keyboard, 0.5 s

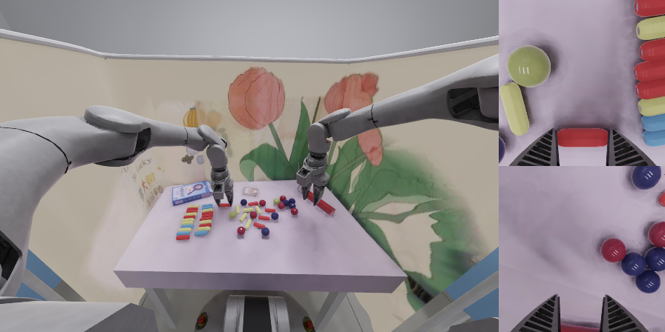R 284 475 545, 12 99 10, -61 0 79, 43. L -123 557 606, 0 98 18, -100 0 -1, 50. Base. Camera 579, 0 48 88, 100 -1 0

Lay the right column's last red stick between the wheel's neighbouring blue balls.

L> d26 r41 s17 e3 x5
